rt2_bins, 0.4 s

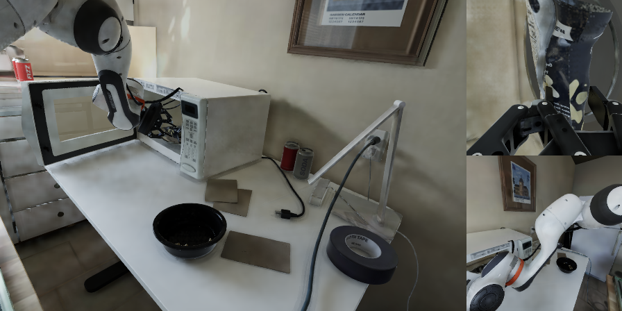R 732 402 103, 86 -10 -50, -50 6 -87, 43. Camera 76 -520 454, 71 59 -37, 67 -74 10

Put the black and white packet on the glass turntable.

0 128 128 130 127 127 130 89
